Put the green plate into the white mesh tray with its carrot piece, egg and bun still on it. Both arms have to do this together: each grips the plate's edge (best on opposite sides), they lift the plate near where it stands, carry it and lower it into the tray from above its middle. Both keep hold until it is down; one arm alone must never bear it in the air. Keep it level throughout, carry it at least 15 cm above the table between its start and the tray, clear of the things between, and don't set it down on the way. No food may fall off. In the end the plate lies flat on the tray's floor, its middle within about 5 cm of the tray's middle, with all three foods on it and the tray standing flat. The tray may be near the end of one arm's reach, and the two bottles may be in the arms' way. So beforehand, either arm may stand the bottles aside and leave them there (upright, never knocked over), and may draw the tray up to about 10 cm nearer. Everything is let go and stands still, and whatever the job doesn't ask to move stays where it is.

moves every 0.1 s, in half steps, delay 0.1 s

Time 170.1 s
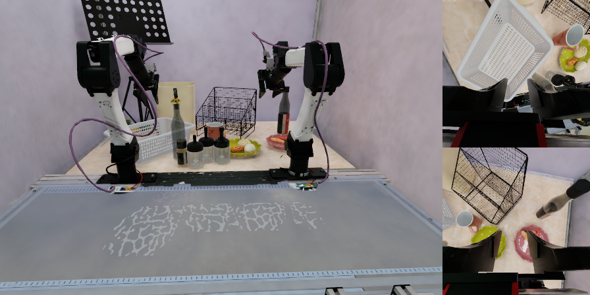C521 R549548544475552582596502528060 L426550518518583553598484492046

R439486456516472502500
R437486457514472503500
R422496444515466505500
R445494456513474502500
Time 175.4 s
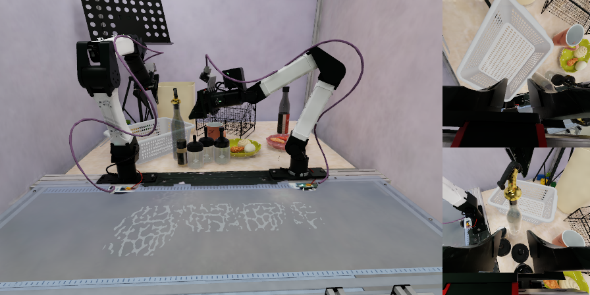C521 R471555491408520534534500594060 L426550518518583553598484492046

R490470498504496507500
R494480500
R497492497
R497492497
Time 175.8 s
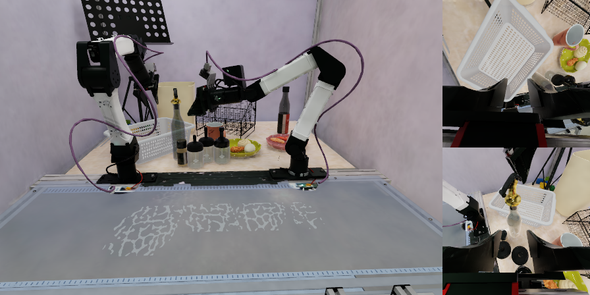C521 R470552492408518534534500594060 L426550518518583553598484492046

R497492497
R497492497
R497492497
R497492497
R497492497
R499492499
R497492500
R499494501
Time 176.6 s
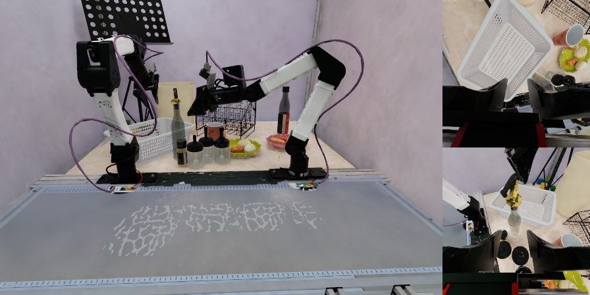C521 R470552491407517533533500594060 L426550518518583553598484492046

R500496503
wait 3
R487498507
R474500511
R456500517
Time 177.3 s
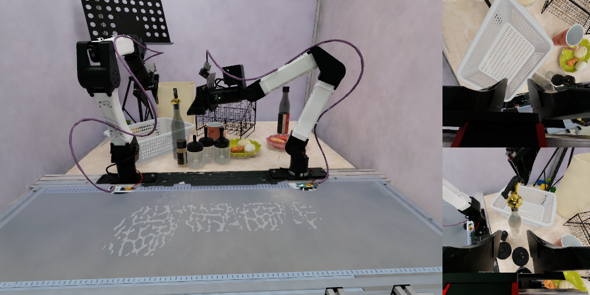C521 R469551491407516532533500594060 L426550518518583553598484492046

R447506520
R459504514
R464502515
R470498512
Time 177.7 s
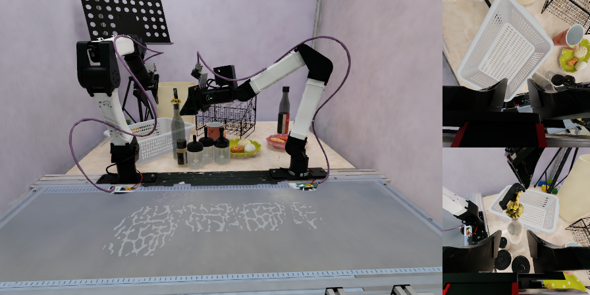C521 R461552494407517532533500594060 L426550518518583553598484492046

R469496513
R470500512
R477504511
R480504508
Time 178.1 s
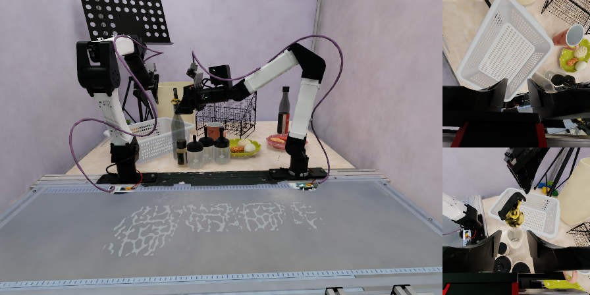C521 R457551495407516532533500594060 L426550518518583553598484492046

R483504508
R483504508
R483504508
R486504508
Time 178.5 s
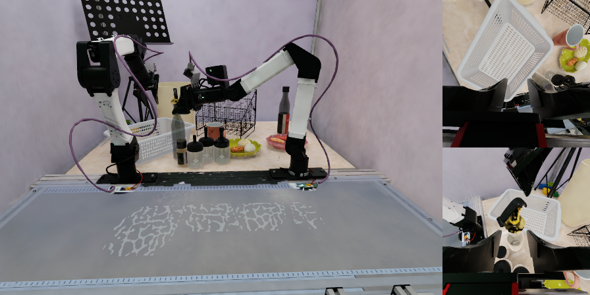C521 R454552496407516532533500594060 L426550518518583553598484492046

R491504505
R496504504
R500504503
R500504503
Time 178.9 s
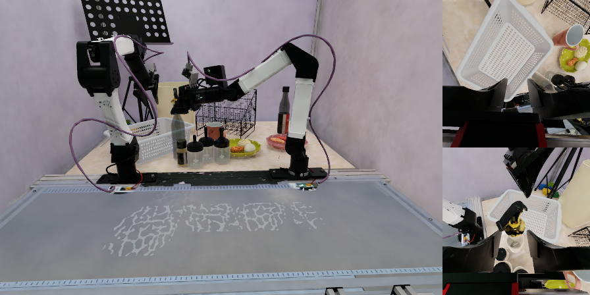C521 R453552497407516532533500594060 L426550518518583553598484492046

R500504503
R500504503
R500504503
R500504503
R500504503
R500504503
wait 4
R500500500500500500460
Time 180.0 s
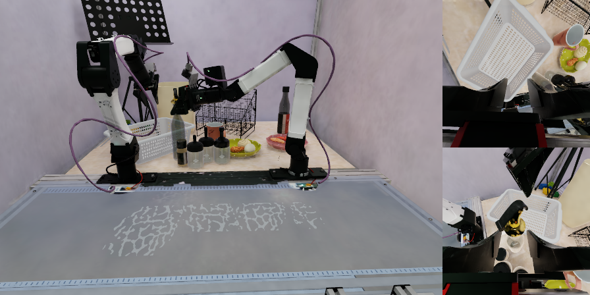C521 R453552497407517532533500594060 L426550518518583553598484492046

R500500500500500500460
R500500500500500500460
R500500500500500500474
R500500500500500500475
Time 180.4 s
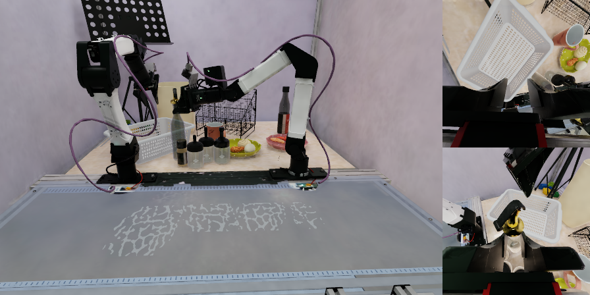C521 R453552497407517532533500594026 L426550518518583553598484492046

R500500500500500500475
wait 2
R500482503500500503490
R498464504
R500426506501500507490
R500390506503500511490
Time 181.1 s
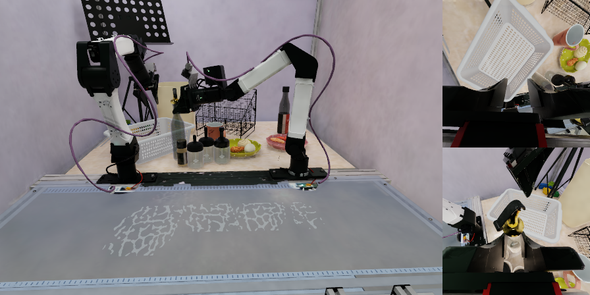C521 R453552497407518532533500594026 L426550518518583553598484492046

R514348512504504513490
R517358512505504517490
R534338515505506517490
R562336521505512517490
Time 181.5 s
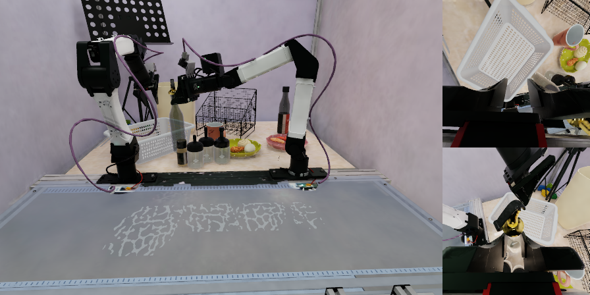C521 R452542498408519533533500594026 L426550518518583553598484492046

R558366517504510513490
R576358522505514514490
R593360525504518513490
R611356533504522510490
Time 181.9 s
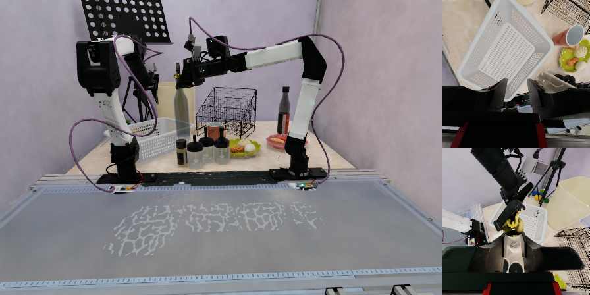C521 R458528501409518537537500593026 L426550518518583553598484492046

R593378525504520513490
R604380528504522513490
R612388528504524510490
R615402534501526507490
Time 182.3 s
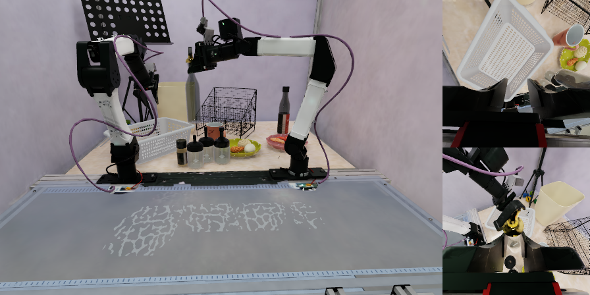C521 R470514506412518545545499589026 L426550518518583553598484492046

R618404534503528509490
R614408527504526510490
R585426513504518510490
R584438516504520510490
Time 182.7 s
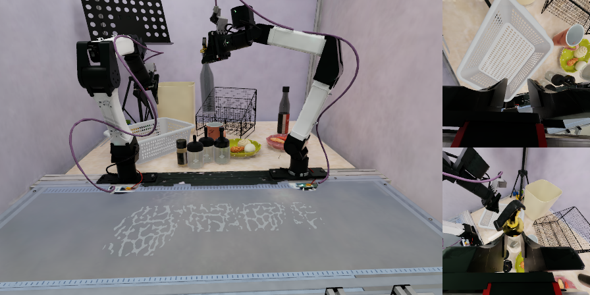C521 R484506513419520555556499583026 L426550518518583553598484492046

R587444519504520510490
R600444527504524510490
R584440516505520511490
R583440515508518514490
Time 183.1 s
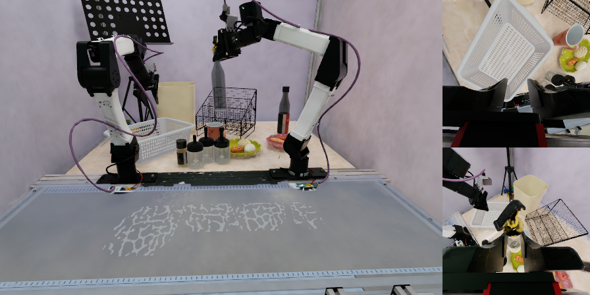C521 R496505519426523563565499576026 L426550518518583553598484492046

R582448513510516513490
R591460524508520512490
R577462518508518512490
R570476516510516510490
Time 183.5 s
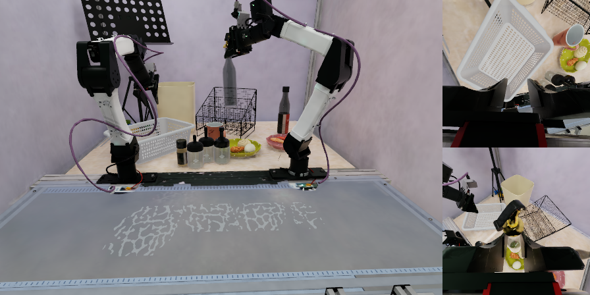C521 R508502525434522572573499568026 L426550518518583553598484492046

R563490517508514509490
R570504527507516507490
R557500526508514509490
R552500528511514509490
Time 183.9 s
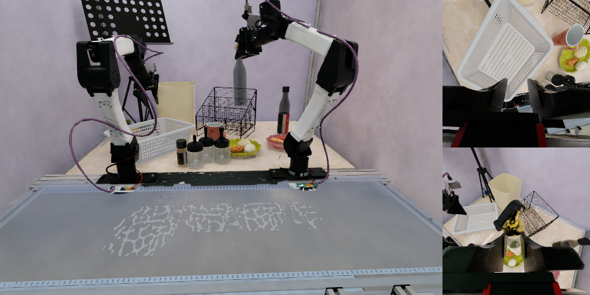C521 R519504530442523578580500559026 L426550518518583553598484492046

R546498531514512509490
R553500538517516509490
R544488532518514510490
R542488535520514509490
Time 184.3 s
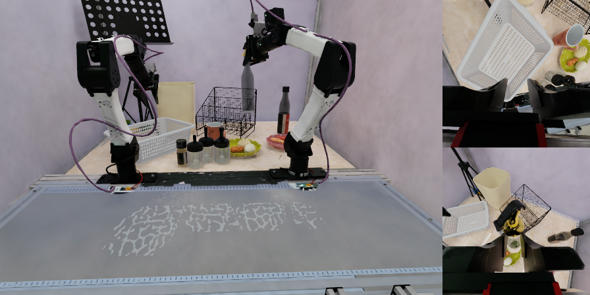C521 R528511536450526583586501551026 L426550518518583553598484492046

R540488539521512510490
R547496549522516509490
R540490539521514508490
R534494542521514508490
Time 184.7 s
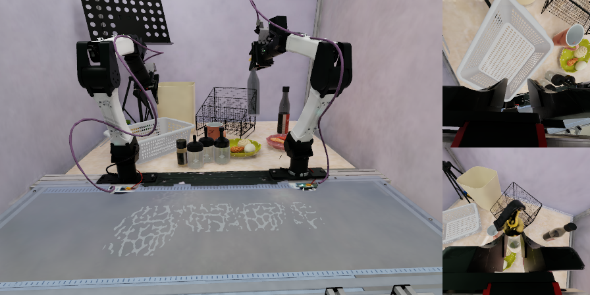C521 R535517542458526587590501543026 L426550518518583553598484492046

R530496549521514508490
R539508565520518506490
R535504555517516506490
R534508556518516505490
